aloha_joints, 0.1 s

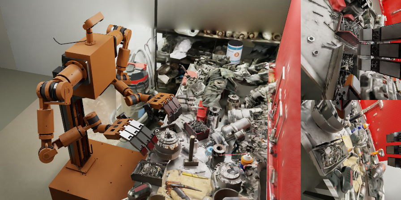R joints 102 -63 -130 -117 -88 70 101, 465 -356 209, 55 25 -80, -37 93 3, 114, tips -129 -32 146, -226 -161 109, -205 -195 105, -176 -220 91. L joints -83 -110 -58 82 -163 -25 17, 501 -55 106, 29 -7 -95, 92 29 26, 26, tips -134 66 123, -124 96 122, -99 122 122, -76 146 111. Camera 915 -1471 1281, -28 78 -56, 94 34 0
[-1.447, -1.917, -1.006, 1.439, -2.842, -0.441, 0.294, 0.22, -0.134, 0.066, 0.123, -0.124, 0.096, 0.122, -0.099, 0.122, 0.122, -0.076, 0.146, 0.111, 1.774, -1.094, -2.270, -2.042, -1.535, 1.215, 1.760, 1.00, -0.129, -0.032, 0.146, -0.226, -0.161, 0.109, -0.205, -0.195, 0.105, -0.176, -0.220, 0.091]

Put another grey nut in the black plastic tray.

[-1.409, -1.833, -1.066, 1.560, -2.677, -0.419, 0.090, 0.21, -0.134, 0.066, 0.123, -0.124, 0.097, 0.122, -0.099, 0.121, 0.121, -0.075, 0.146, 0.110, 1.774, -1.094, -2.270, -2.042, -1.535, 1.215, 1.760, 1.00, -0.130, -0.032, 0.146, -0.225, -0.161, 0.110, -0.204, -0.194, 0.105, -0.176, -0.220, 0.091]
